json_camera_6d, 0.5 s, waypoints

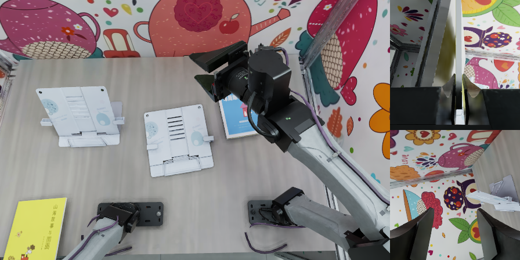R 9 -148 578, -56 -62 54, 17 55 82, 60. L -415 391 672, -90 -31 32, -17 -43 -89, 6. Camera 810, -1 -35 -94
{"right": {"position": [0.009, -0.148, 0.578], "rotation": [0.808, -0.552, 0.206, 0.168, 0.552, 0.817], "gripper": 0.060}, "left": {"position": [-0.415, 0.391, 0.672], "rotation": [-0.410, 0.850, -0.330, -0.174, -0.428, -0.887], "gripper": 0.006}}

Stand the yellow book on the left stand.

{"right": {"position": [0.009, -0.148, 0.578], "rotation": [0.808, -0.552, 0.206, 0.169, 0.552, 0.817], "gripper": 0.060}, "left": {"position": [-0.472, 0.253, 0.572], "rotation": [-0.585, 0.772, -0.249, -0.212, -0.442, -0.872], "gripper": 0.000}}
